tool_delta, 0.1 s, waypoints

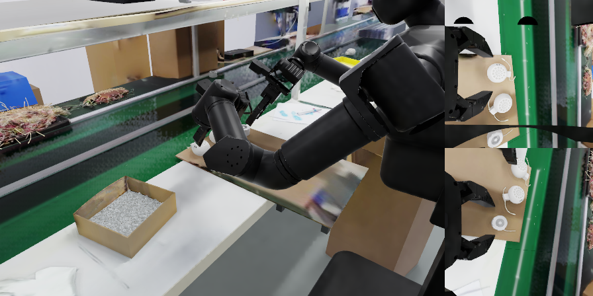R 118 535 1160, -47 86 19, 43 3 90, 75. L -51 534 996, -34 86 38, 70 -3 71, 88. Camera 610, 0 49 87, 100 0 0

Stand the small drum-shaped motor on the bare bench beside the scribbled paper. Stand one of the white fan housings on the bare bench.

R509503502497499497502 L507499506503498503503
